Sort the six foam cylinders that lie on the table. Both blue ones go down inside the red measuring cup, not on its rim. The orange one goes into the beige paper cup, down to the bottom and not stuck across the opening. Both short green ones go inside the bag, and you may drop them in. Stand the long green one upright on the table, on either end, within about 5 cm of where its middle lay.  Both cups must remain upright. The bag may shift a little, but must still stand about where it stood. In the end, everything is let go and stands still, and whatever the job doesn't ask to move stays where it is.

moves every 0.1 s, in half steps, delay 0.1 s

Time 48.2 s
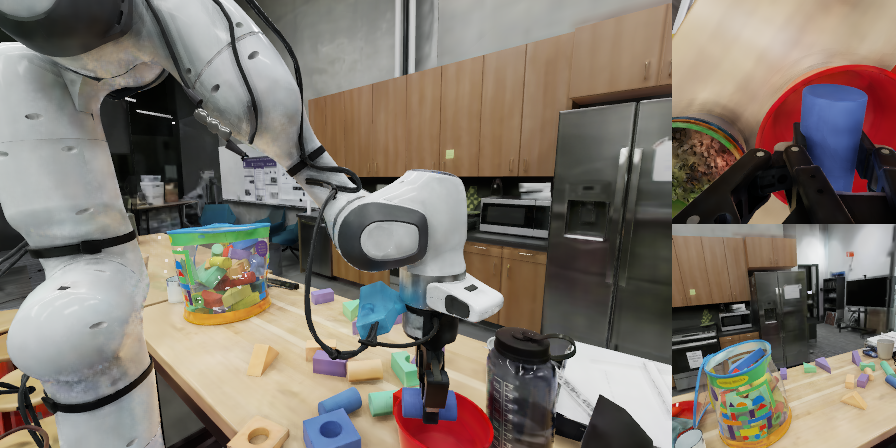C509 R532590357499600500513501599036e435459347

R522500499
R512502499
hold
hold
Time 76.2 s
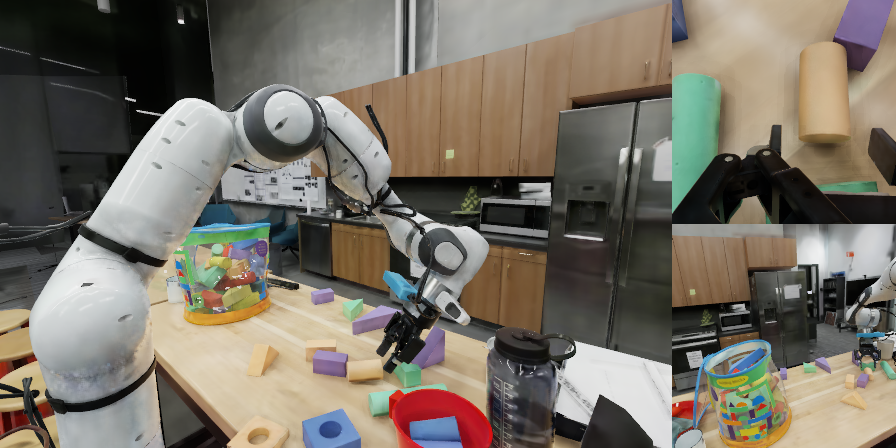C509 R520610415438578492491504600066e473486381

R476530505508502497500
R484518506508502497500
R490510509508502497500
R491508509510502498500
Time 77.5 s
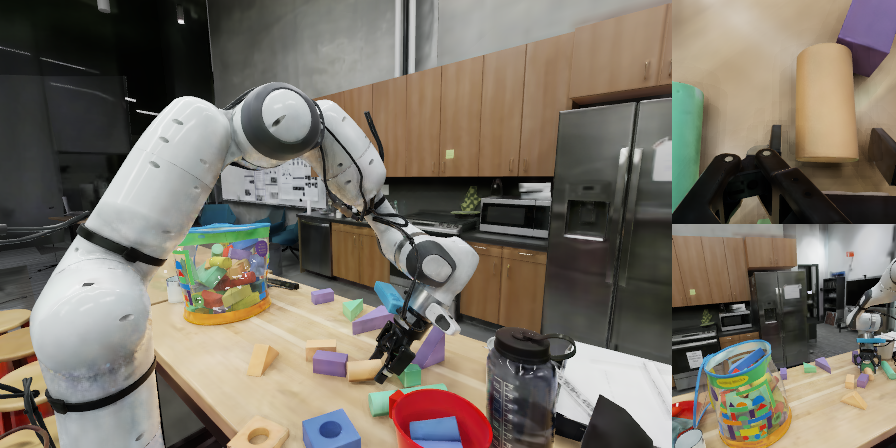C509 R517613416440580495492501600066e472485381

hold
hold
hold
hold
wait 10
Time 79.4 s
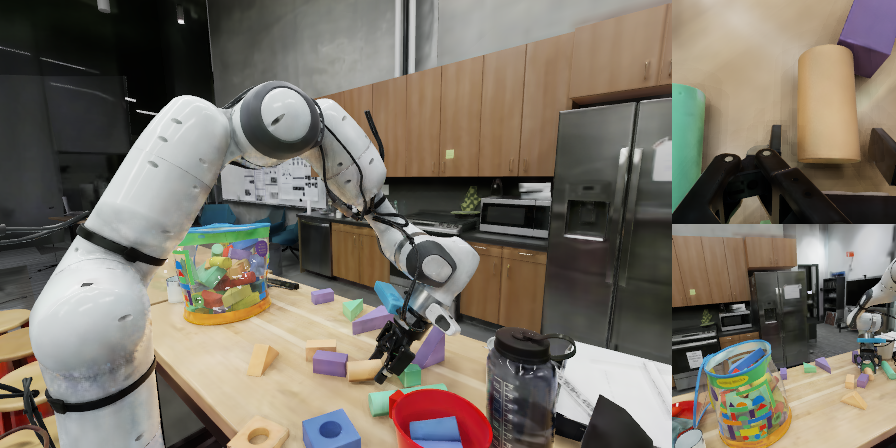C509 R517613416440579495492500600063e472485380

R502498501500498500460
R500500500500498500460
R502484495500500500460
R502470490500500500462
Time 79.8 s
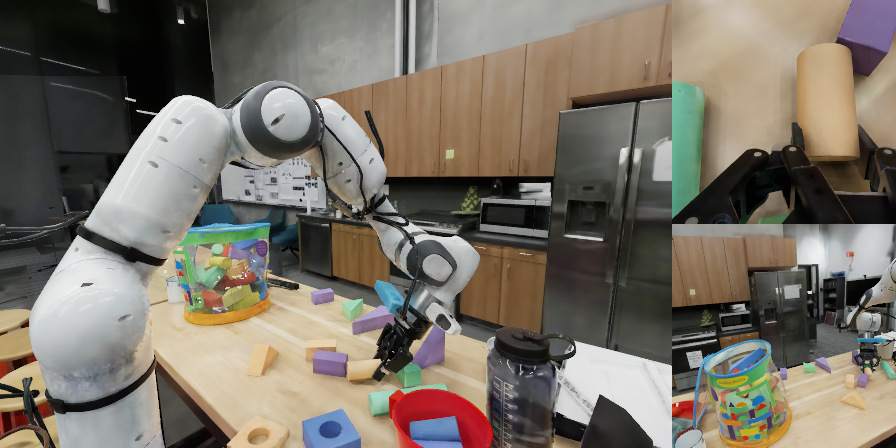C509 R517613416440580495492500600038e472484380

R506454476500502496463
R509442460501504494463
R512428444500508489463
R509422430499510488490
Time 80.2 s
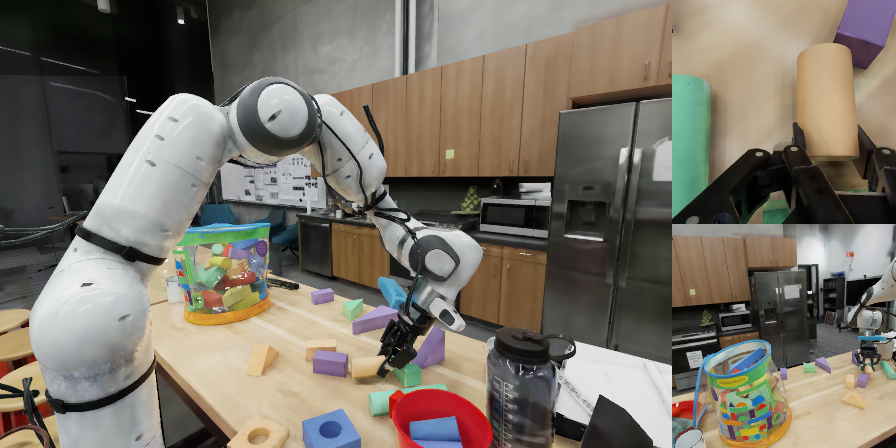C509 R521609414443582497494500600037e470482378

R517402407498514479490
R528388392500520471490
R551370394499528458490
R569360404497536448490
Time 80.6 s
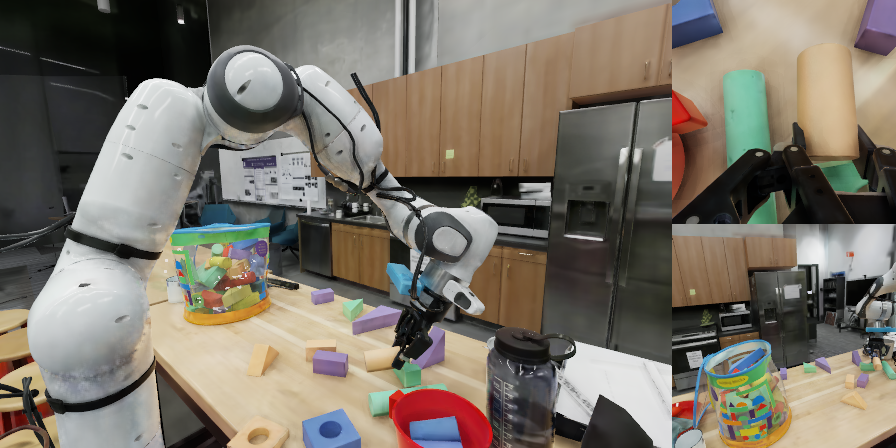C509 R530596402453588501501500600037e463474371

R585358431491542441490
R595364454489546436490
R601386470483548434490
R605408476482550433490
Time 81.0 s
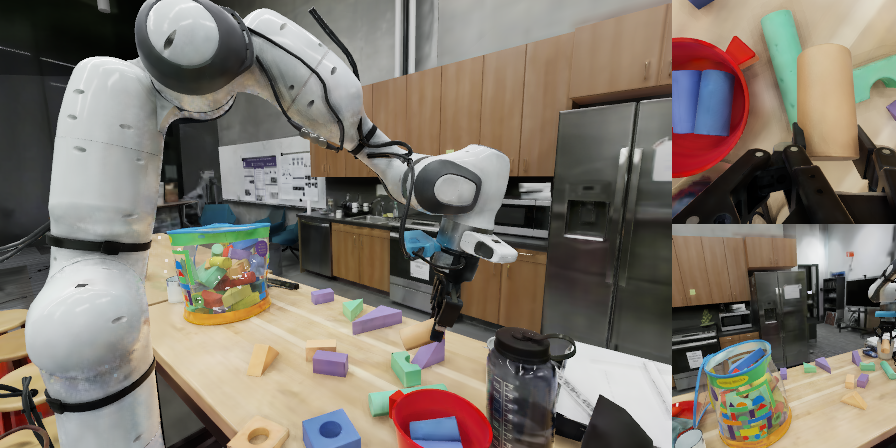C509 R549575393484599503522500598037e453466362

R603440476476552435490
R600464477474552436490
R598484476470550439490
R596494475469548441490
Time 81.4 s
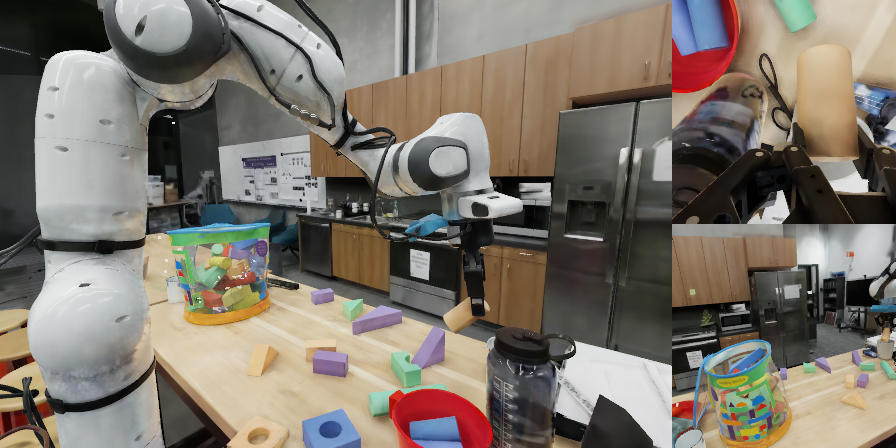C509 R567566389518598488546502589037e449464361

R590504479471544448490
R585508481470540454490
R572510486476532465490
R561508490482524472490
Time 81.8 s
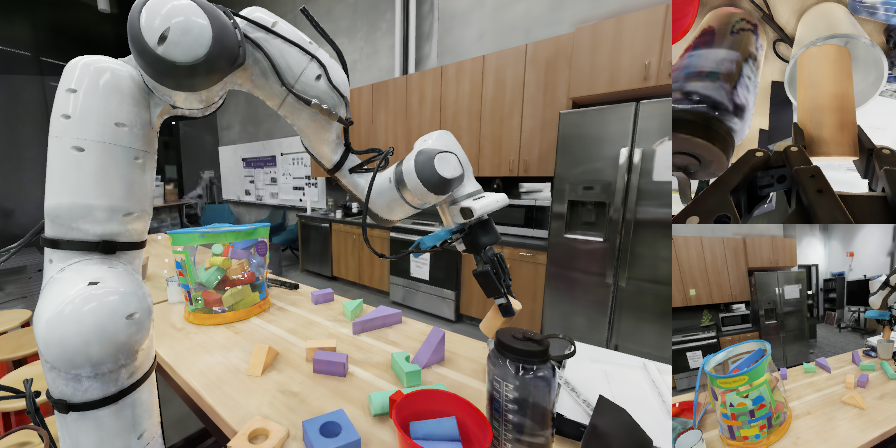C509 R579567386536588468563502578037e452466365

R542504494488516482490
R525500493494510489490
R513496495496506494490
R507492494497504497490
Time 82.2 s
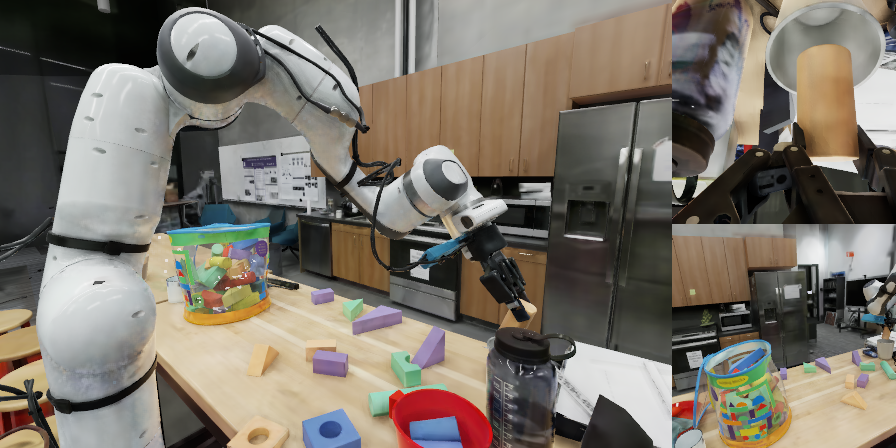C509 R584568386540584463567501574037e456469368

R504492495
R502494496
R499498497
R497500497
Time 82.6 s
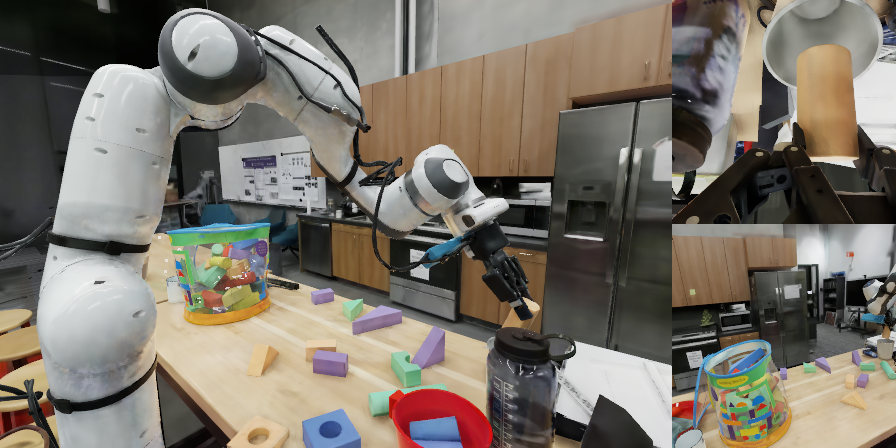C509 R584567385541583463568500574037e456469369

R497500497
R497500497
hold
hold
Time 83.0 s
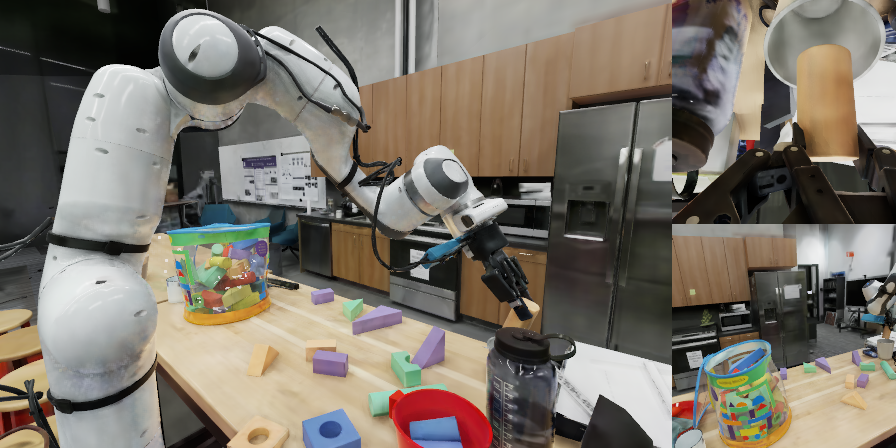C509 R584567385540583462568501573037e456469369

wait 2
R501526503
R501554503
R501590503
R503616503
R503614503
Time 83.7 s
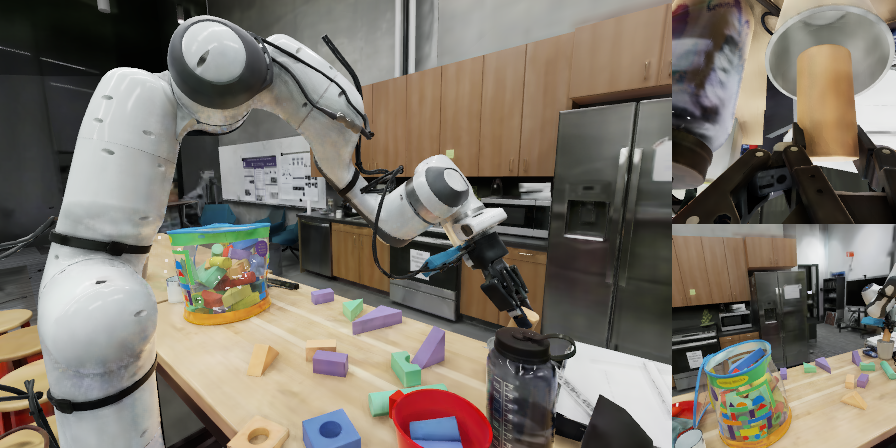C509 R584576385539583460569503572037e459472372

R501600503
R501574503505498498490
R501554503505498498490
R499538502505498498490
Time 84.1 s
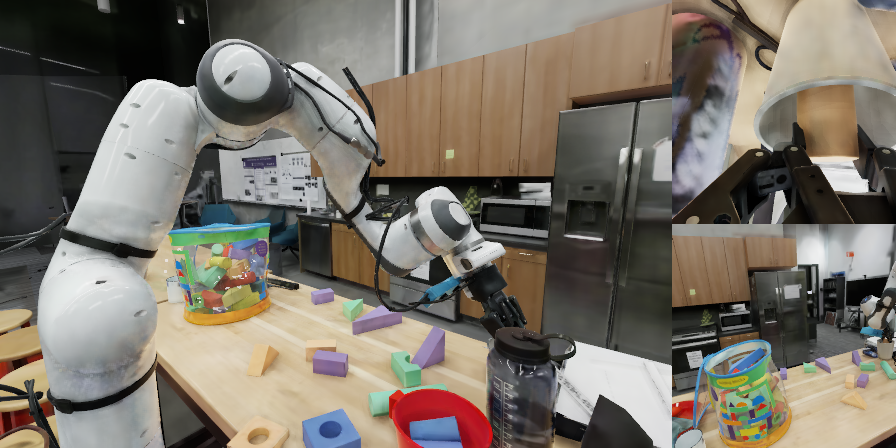C509 R584589385539582459569503572037e464476375

R498532504505496498490
R498522504505496498490
R498514504505498498490
R497508503505498498490
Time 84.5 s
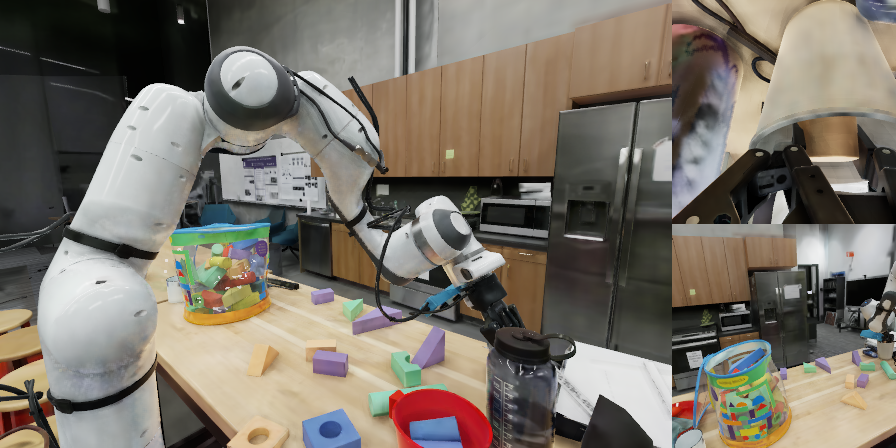C509 R585592385539582459569503572037e465477377

R497506503505498498490
R497506503505498498514
R497506503505496498511
R495506502504498500511
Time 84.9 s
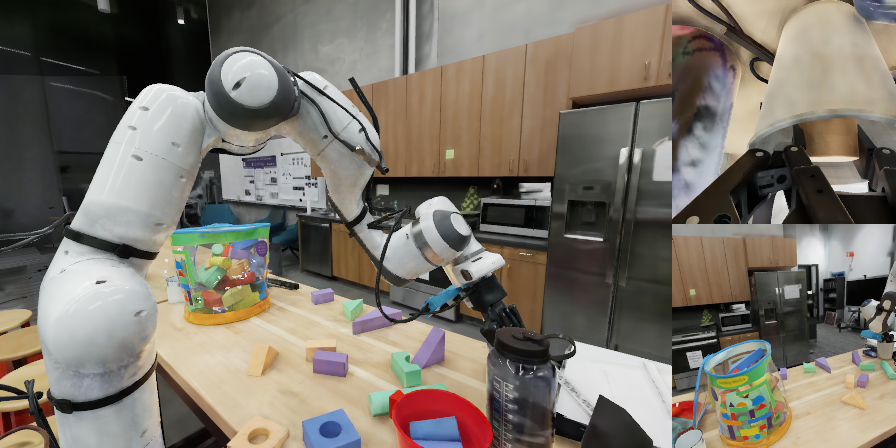C509 R585592385540582460569502573043e466477377

R494506499504498502505
R494484499
R495466502
R493446501
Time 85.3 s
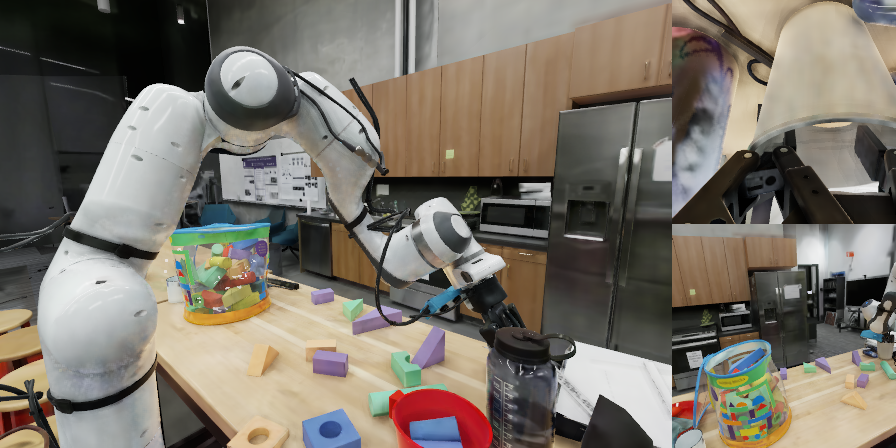C509 R585592385541583461568501573048e465477376

R494430499
R482418501505494509500
R472414505508488517500
R453426512516474529500
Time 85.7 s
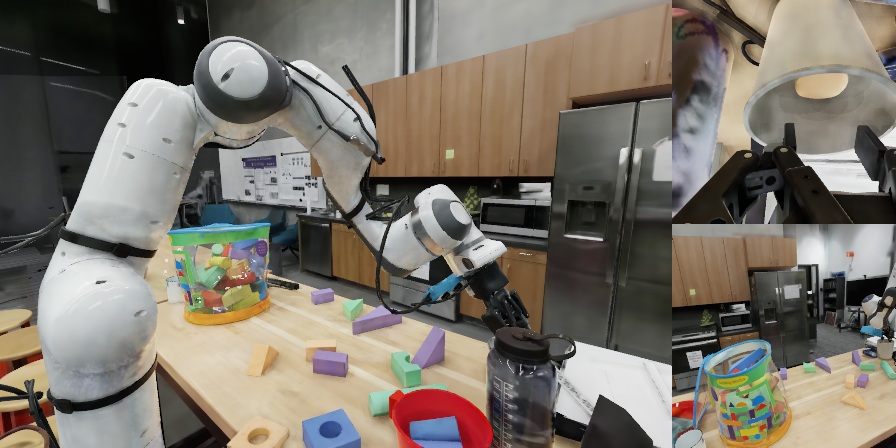C509 R586583386542583464567498574048e462474373

R437436518522464538500
R421462520526452549518
R410482521529442557518
R404504525529436563515
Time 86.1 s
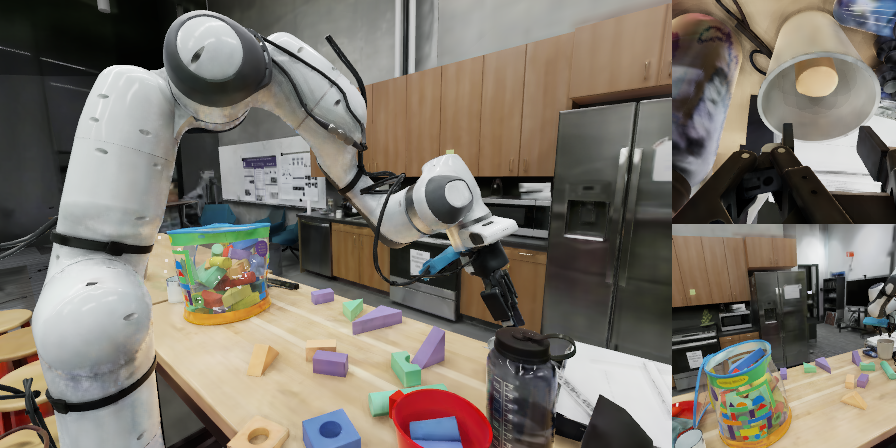C509 R579577389530594482552500585060e458469367

R402518529527434567506
R407530531523434567500
R414534536521434566500
R424546534517436565500
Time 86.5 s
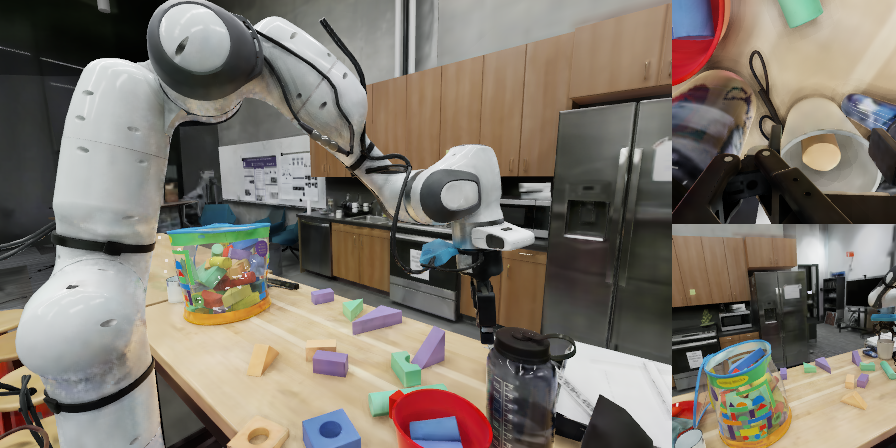C509 R563581391500600497524503597067e458469364

R429558532513438565500
R438572521509446559500
R443582514508454552500
R462570512509466539500
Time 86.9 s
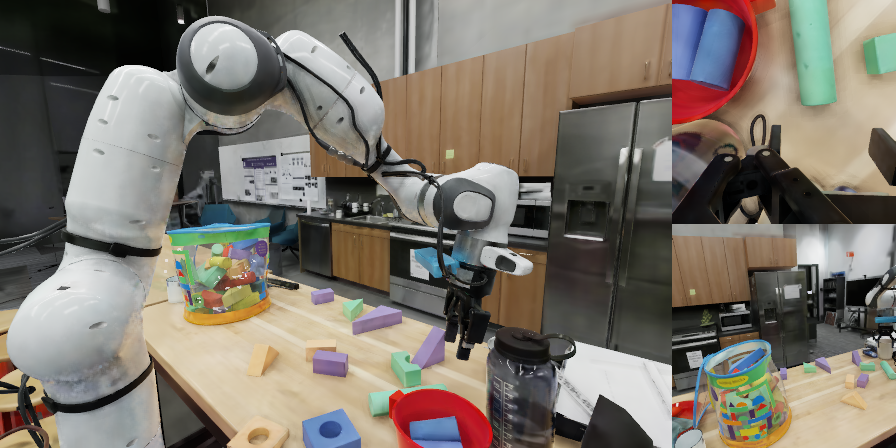C509 R551591392473596494496505600067e465473366

R474552510509478528500
R490522513510486517500
R498500514510492511500
R501486518509494509500
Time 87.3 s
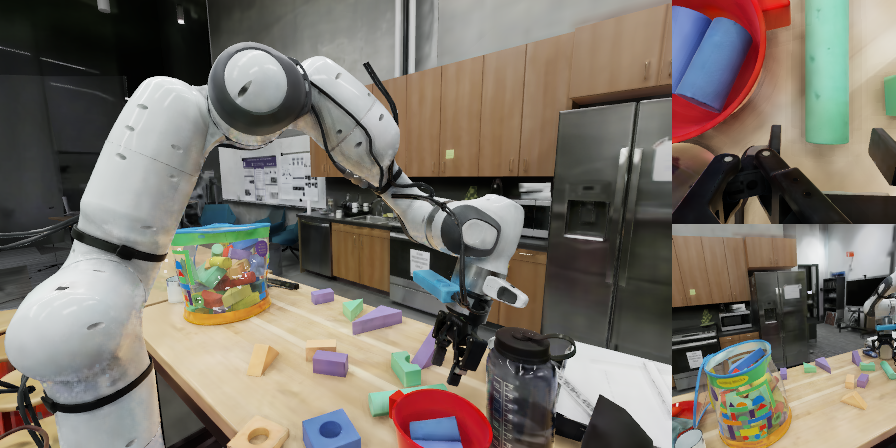C509 R548600391465593491488505599067e470478368

R501484518510496507500
R501484518510496507500
R499486517510496507500
R501488513508498506500
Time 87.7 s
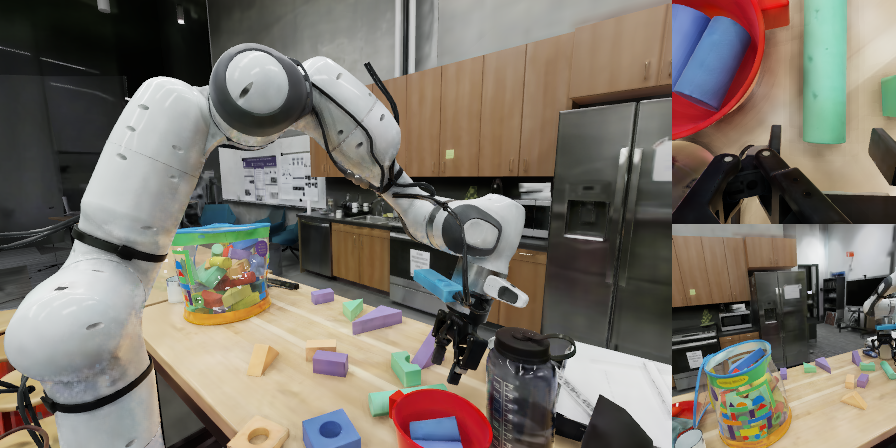C509 R548599392464593492487503599067e471478367

R503494508505498504500
R502500505
R501504503
R501506503
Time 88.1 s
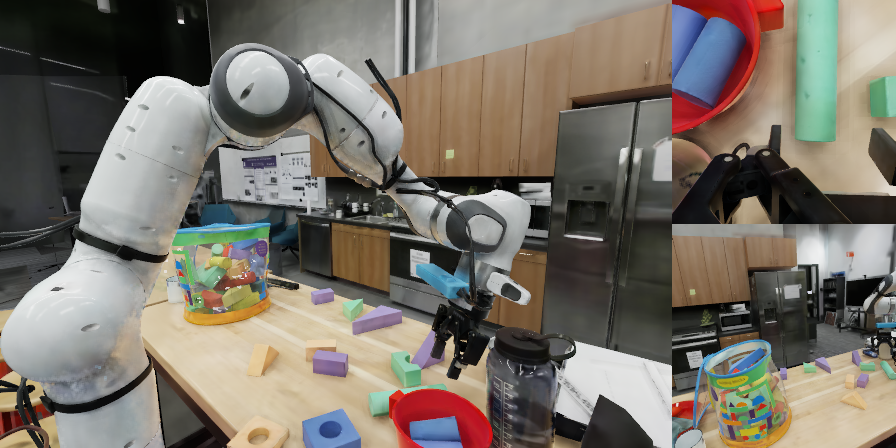C509 R548597393462593494486500599067e471478367

R500506500
hold
hold
hold
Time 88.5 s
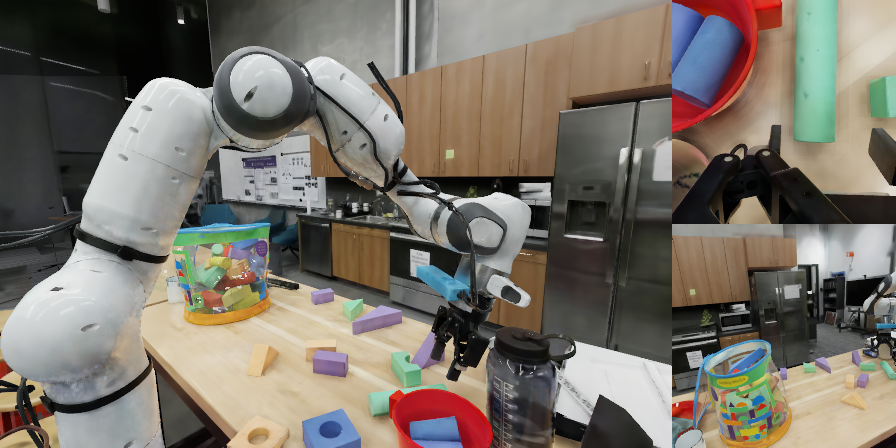C509 R548598393462592494486500599067e472479367

hold
R488530497
R474564495
R468584494
R463592495
R469574497
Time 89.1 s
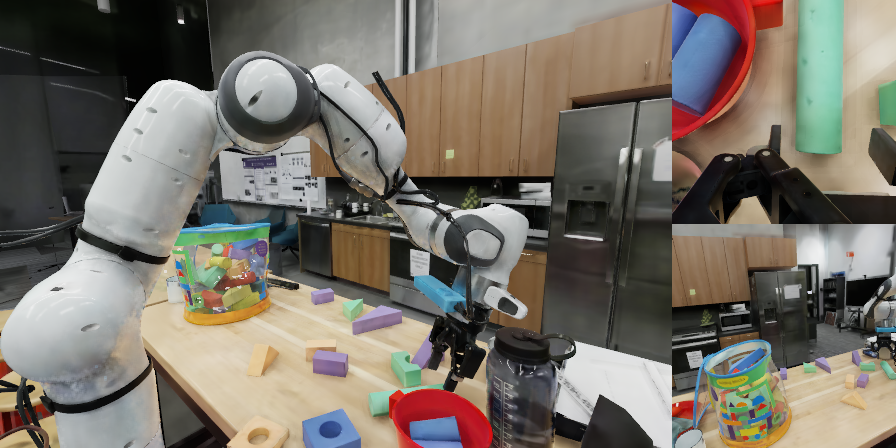C509 R545607392461592494486501599067e474480368

R475554498
R485528500
R490512502
R493504501
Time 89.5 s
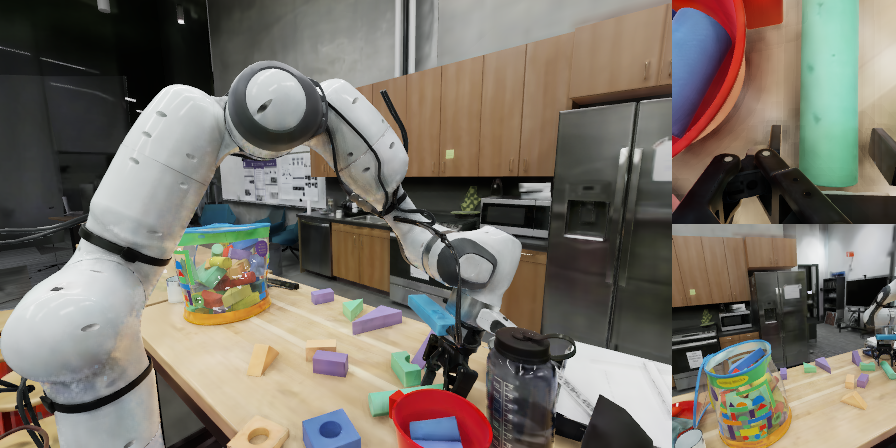C509 R542613392460592494486501599067e475482369

R495502502
R493502501
R491502500
R491498500
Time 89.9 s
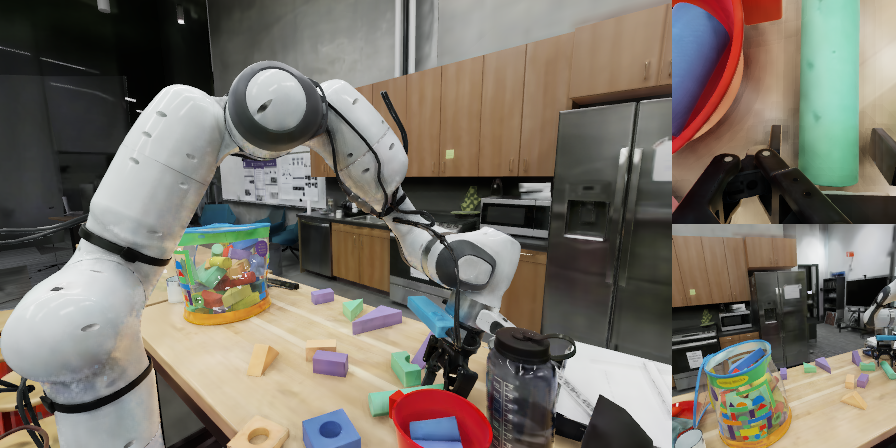C509 R543614392462592494486501599067e475482369

R493494501
R496492500
R498494499
hold
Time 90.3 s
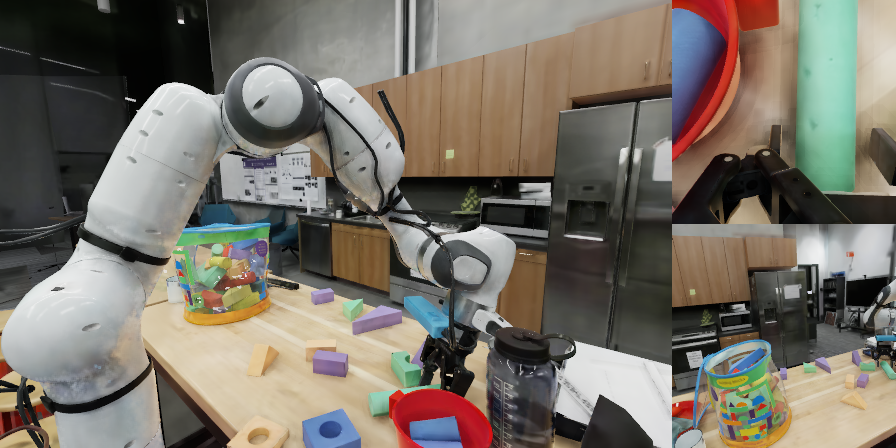C509 R541613393462592494486500599067e474481368

hold
R502504496
R503504497
R503502497
R503502499
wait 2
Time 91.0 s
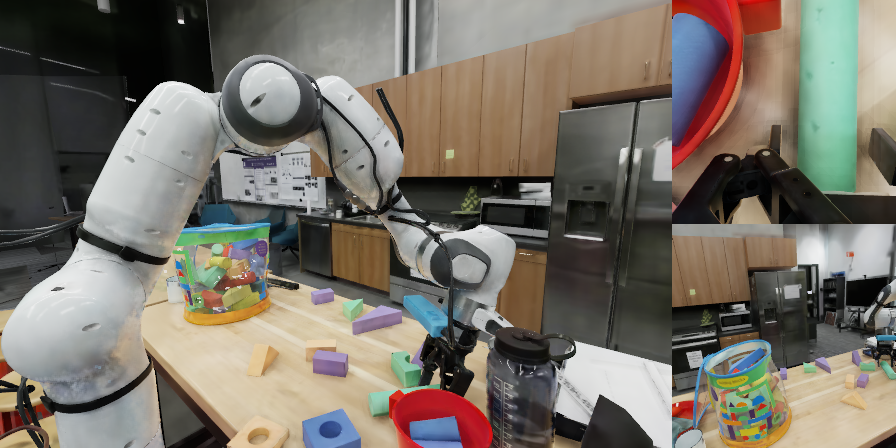C509 R541613392462593494486501599067e474481368

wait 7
R502502501500500500460
R502502501500500500460
R504502502500500500460
R504502502500500500460
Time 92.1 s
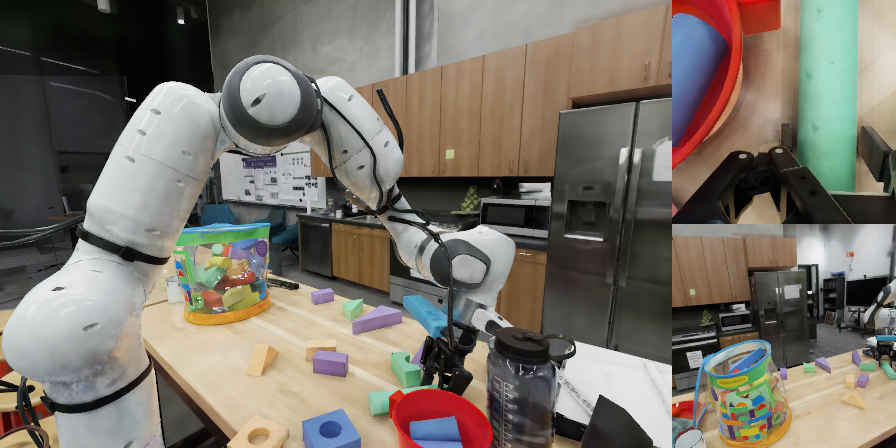C509 R541613392462592494486501599044e474481368

R504500502500500500460
R504500500500500500461
R504500500500500500462
R503500499500500500462
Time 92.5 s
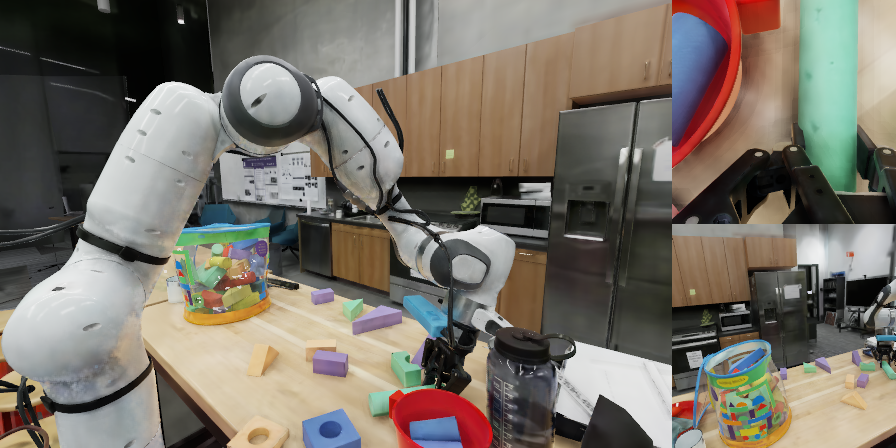C509 R541613392462593494486501599038e474481368

R502500501500500500463
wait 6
R501480503
R505462504501502498490
R516428514502512486490
R520398520502522475490
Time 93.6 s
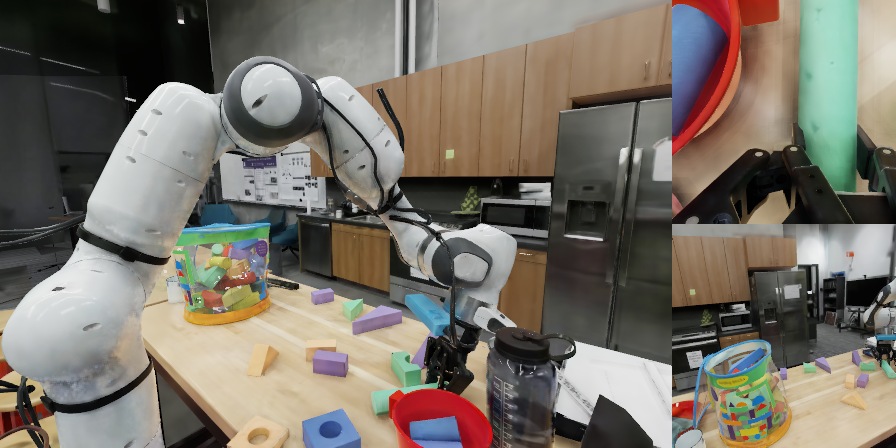C509 R544612393464593495487500599038e472479368

R507382510500538456490
R486380496498552440490
R451396476494560430490
R423412457489562425490
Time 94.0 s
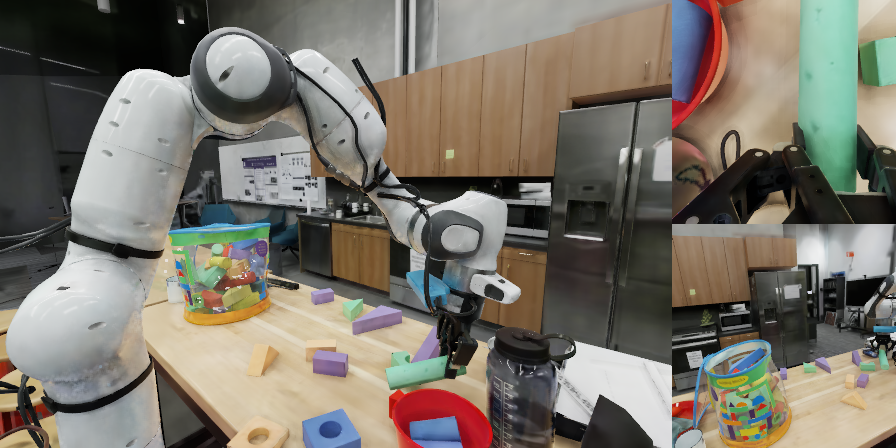C509 R551597395489599500508501600038e461471365

R411432454485558430490
R416452467490544449490
R426462474492540455490
R445470480495532463490
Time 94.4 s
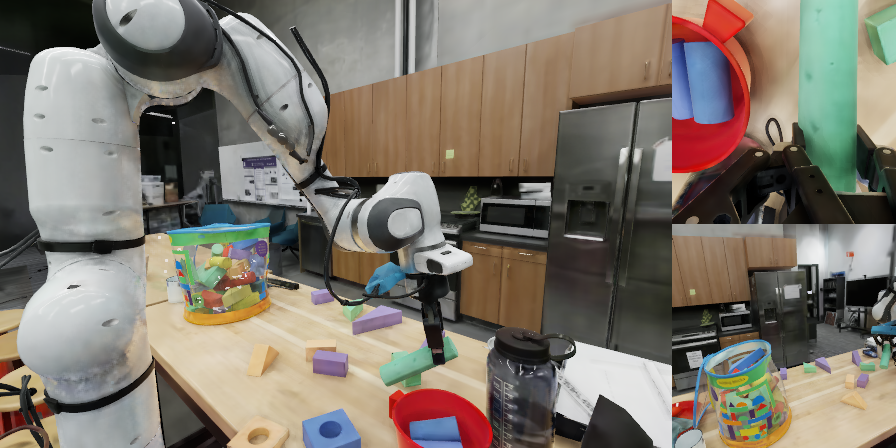C509 R544589391518598490532504595038e443462358

R457472483489534460490
R462476492491530465490
R464474497485534460490
R471476496489528467490
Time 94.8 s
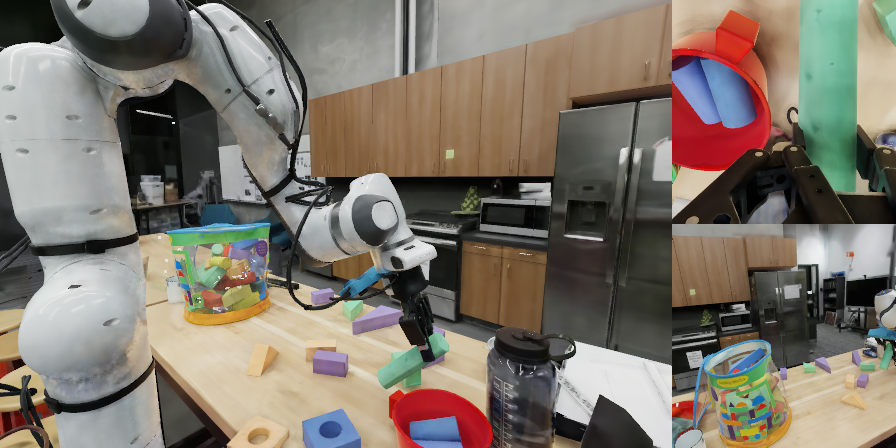C509 R541587389533592480547502588038e437460356

R472470490478536460490
R472464485470544454490
R472458485460552447490
R476454494457552444490
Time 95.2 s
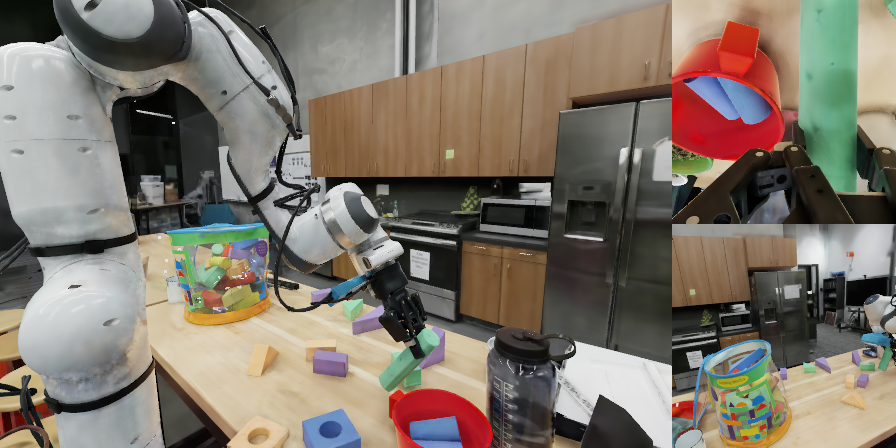C509 R537585388543581460564504577037e436460358

R484454502454550447490
R491462505452548450490
R499472508454544456490
R505482509457540463490
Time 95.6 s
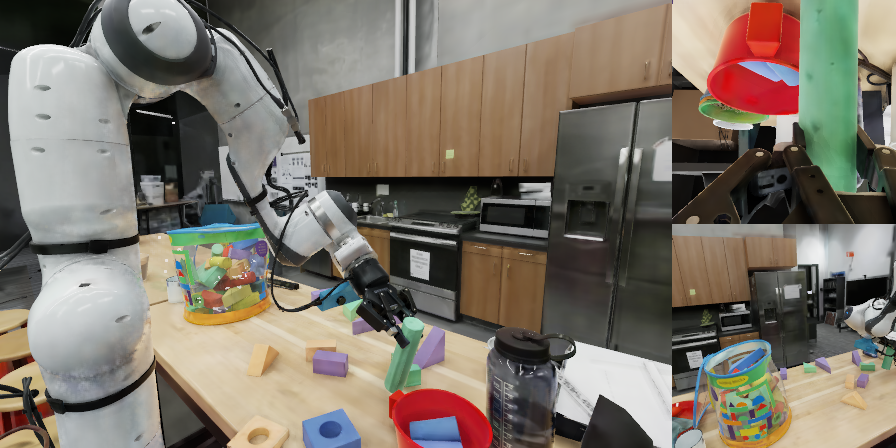C509 R532578387545556431582504557037e440463366

R509492510466530472490
R511498509475524478490
R510496507485514485490
R508492506491508490490
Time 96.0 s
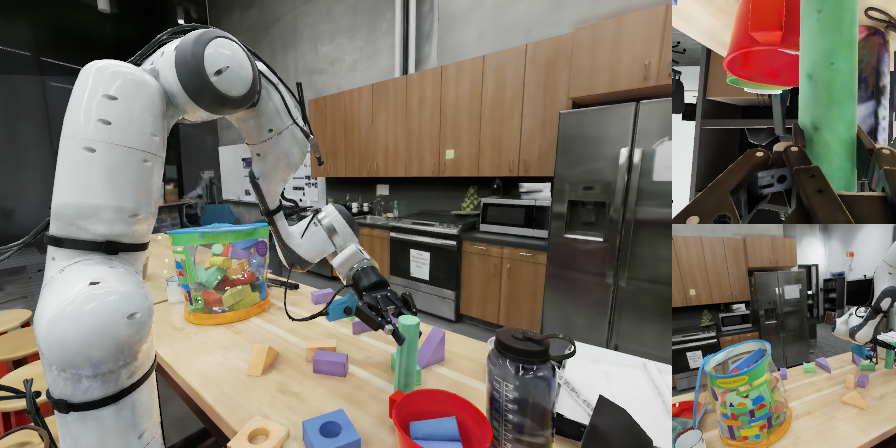C509 R532579388540541418589503545037e449468375

R505488504495504491490
R503484503497502492490
R498484504499500493490
R498486504499500493490
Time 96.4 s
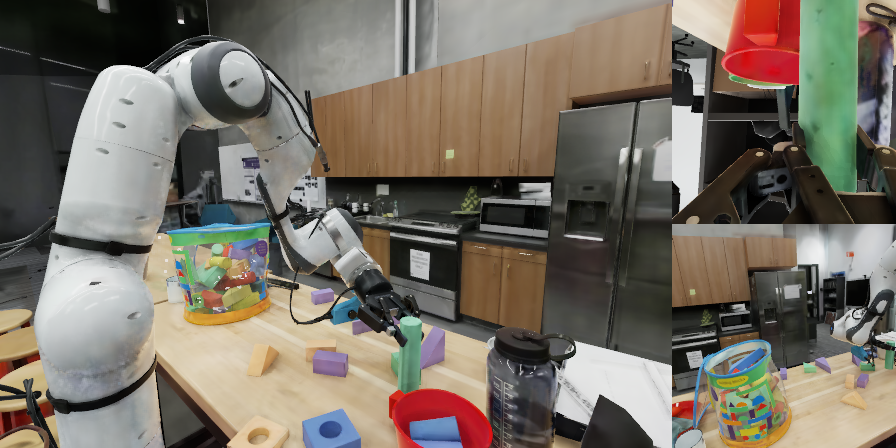C509 R533579388539539416590503543037e452470377

R498488504
R499490502
R502492501
R503494499
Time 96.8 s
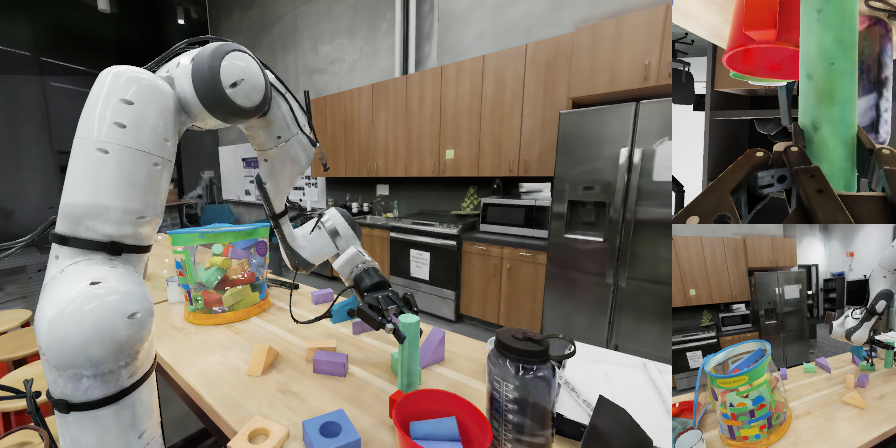C509 R532578389540538416590501543037e451470378

R503496497
R502498496
hold
hold
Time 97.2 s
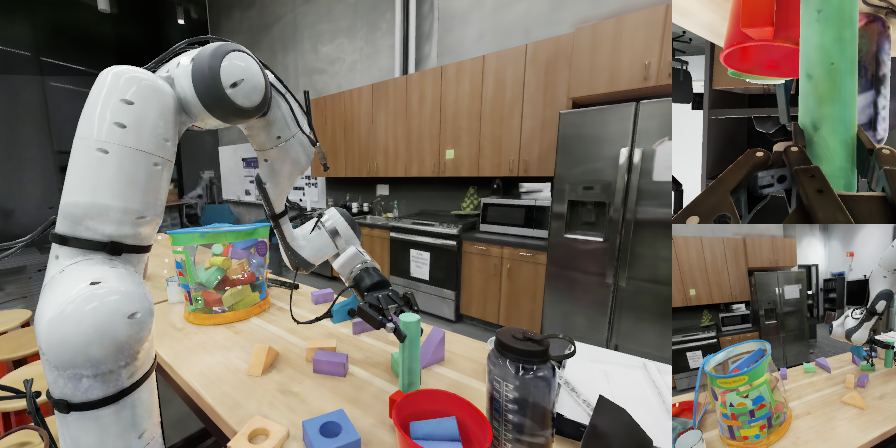C509 R533577388540537416590500543037e451470377

hold
hold
hold
hold
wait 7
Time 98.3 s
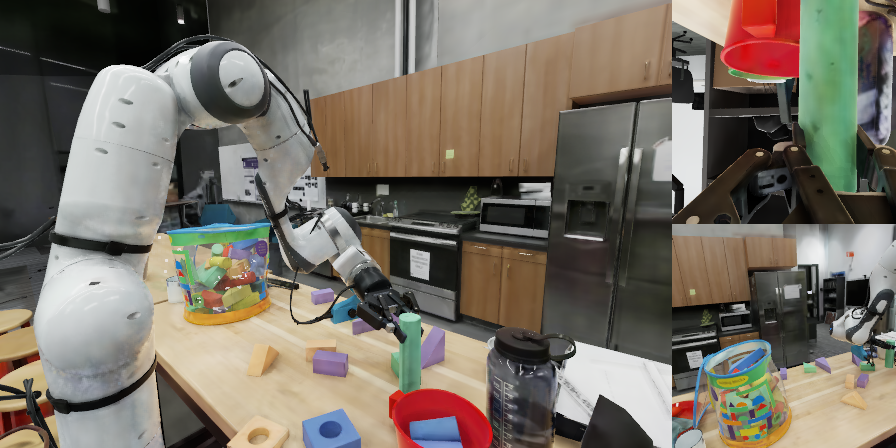C509 R533577388540537416590501543037e451470377

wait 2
R501518503
R501534503
R501544503
R502550501
R504550502
R505546502
